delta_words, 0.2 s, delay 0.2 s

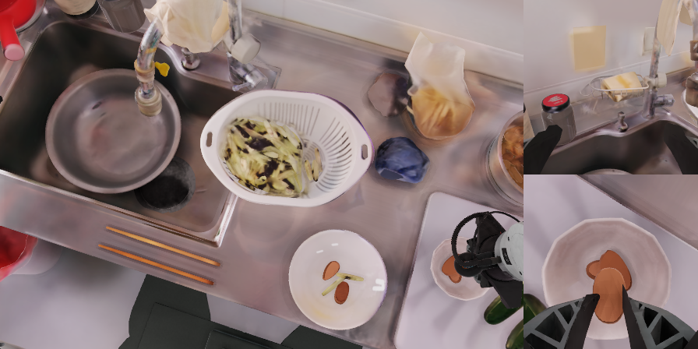R 367 832 79, 0 100 0, -19 0 98, 23. L -440 656 344, 72 26 64, 66 1 -75, 82. Camera 937, 0 96 28, 100 0 0

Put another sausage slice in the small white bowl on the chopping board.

R right 2 down 5 near 1 cw 3 close 7
